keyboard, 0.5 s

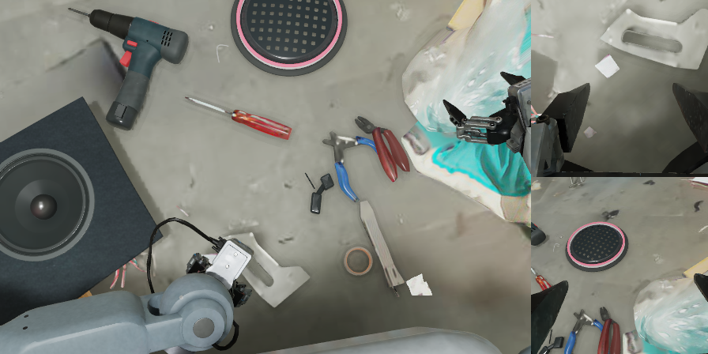R 317 965 334, -37 58 72, 90 2 44, 101. L -72 1148 62, 5 97 22, 83 8 -55, 67. Camera 1336, 0 98 20, 100 0 0

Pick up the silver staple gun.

L> d43 f34 s8 k7 e5 j4 x1
